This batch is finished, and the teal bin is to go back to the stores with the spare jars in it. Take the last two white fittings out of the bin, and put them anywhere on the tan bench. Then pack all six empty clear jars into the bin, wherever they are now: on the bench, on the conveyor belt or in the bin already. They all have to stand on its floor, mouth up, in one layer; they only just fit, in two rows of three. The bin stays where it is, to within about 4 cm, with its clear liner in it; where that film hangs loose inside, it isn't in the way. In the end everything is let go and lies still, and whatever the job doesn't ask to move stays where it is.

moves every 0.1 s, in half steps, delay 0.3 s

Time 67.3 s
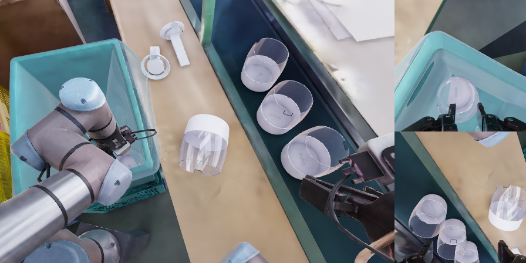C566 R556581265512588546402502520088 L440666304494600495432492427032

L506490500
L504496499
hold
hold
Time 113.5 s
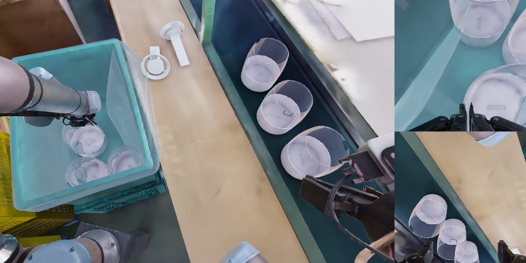C566 R556581265512588546402502520088 L389720354523597493438509422004

hold
hold
hold
hold
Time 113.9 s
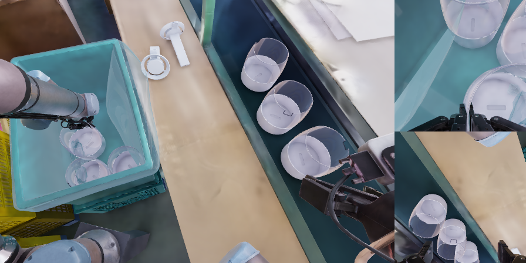C566 R556581265512588546402502520088 L388720352523597492437509423004

L501502502
L501504502
L501506502
L501508502
L500510500
L500510500
L500508500
L500508500
L500508500
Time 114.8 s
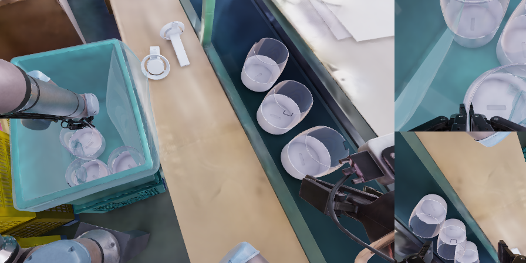C566 R556581265512588546402502520088 L388721352523597493437509423004

L500506500
L500506500
L500506500
L500504500
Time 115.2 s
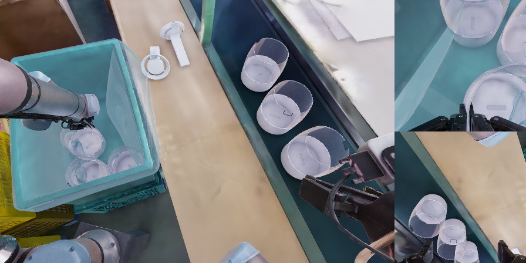C566 R556581265512588546402502520088 L388722352523597493437509423004

hold
hold
hold
hold
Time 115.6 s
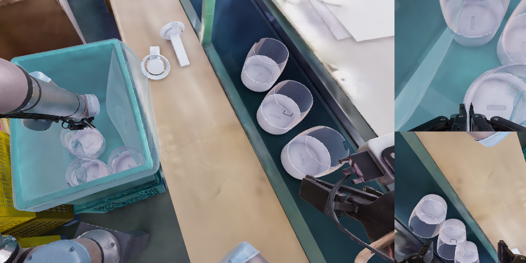C566 R556581265512588546402502520088 L388722352523597493437509423004

hold
L500500500500500500527
L500500500500500500527
L500498500500500500527
L500498500500500500527
L494476502500500500516
